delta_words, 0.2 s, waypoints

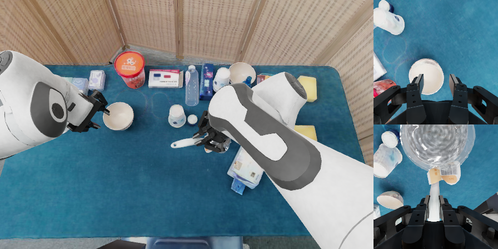R 45 660 206, -55 83 -9, 29 9 -95, 14. L -268 654 272, 21 97 9, -55 20 -81, 42. Camera 854, 1 93 36, 100 -1 0

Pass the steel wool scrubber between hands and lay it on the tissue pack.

R right 30 up 9 near 12 tipaway 2 ccw 7 tipright 4 close 14 L left 40 down 21 away 13 tipaway 2 cw 6 tipleft 2
